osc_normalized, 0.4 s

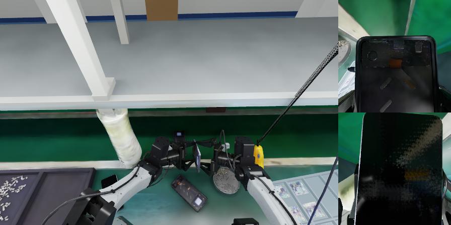R 274 -79 221, 42 86 -30, -57 -1 -82, 97. L 294 -57 195, 38 -87 -31, 61 -2 79, 79. Camera -54 38 839, 68 1 -74, 0 -100 -2

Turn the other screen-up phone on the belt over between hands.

[-0.089, -0.094, 0.046, -0.022, -0.025, 0.054, -0.99, -0.005, 0.005, -0.023, 0.019, -0.010, -0.006, -0.31]
